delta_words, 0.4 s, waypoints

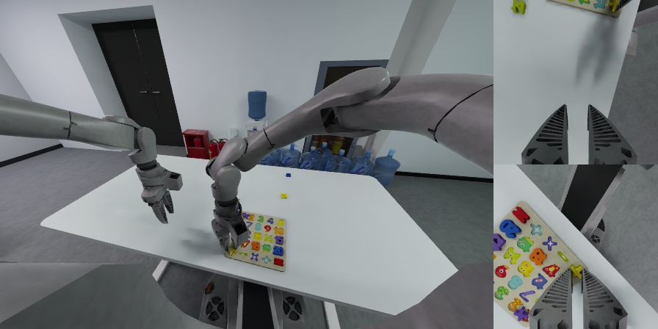R -63 553 332, 0 100 0, -84 0 -55, 22. L -333 494 436, 0 100 0, 0 0 -100, 45. Base. Camera 581, 0 50 87, 100 1 0

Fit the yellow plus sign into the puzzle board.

R right 3 down 2 tipaway 0 close 5 L away 1 tipaway 0 close 1 B499500499
